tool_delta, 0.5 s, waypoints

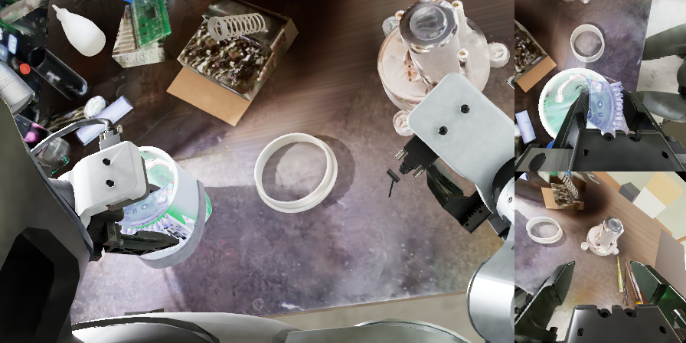R -14 571 262, -29 60 74, 80 -27 53, 82. L -315 615 229, 52 85 10, 21 -1 -98, 41. Camera 705, -31 87 38, 94 34 0

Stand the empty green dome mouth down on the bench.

R508474507497509492500 L508502486500500500459
